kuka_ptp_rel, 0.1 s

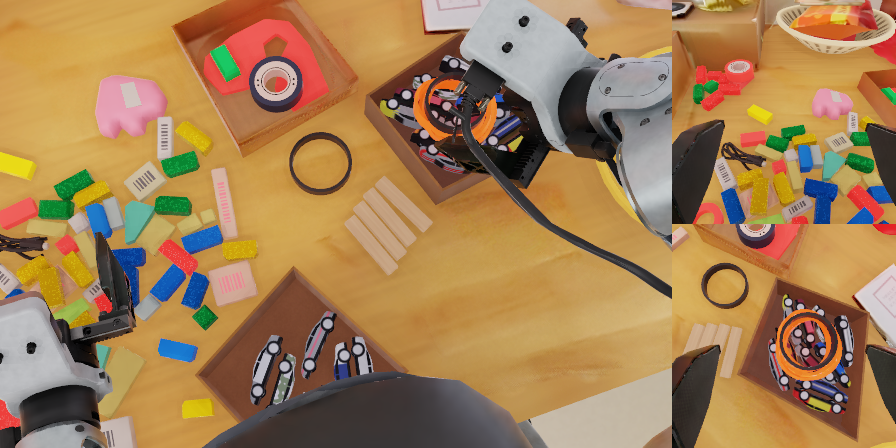R joints -26 -41 -7 -35 1 86 57, 279 -191 135, 53 33 -78, 53 -84 0, 81. L joints 3 11 2 -40 -9 37 -5, 295 148 130, 95 -13 -28, -14 -99 -1, 82. Camera 108 1 730, 21 -9 -97, -40 -91 0

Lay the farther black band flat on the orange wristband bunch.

R: PTP_REL {A1 0.03, A2 -0.01, A3 0.01, A4 0.02, A5 0.08, A6 -0.05, A7 -0.08}
R: GRIP(81.8)
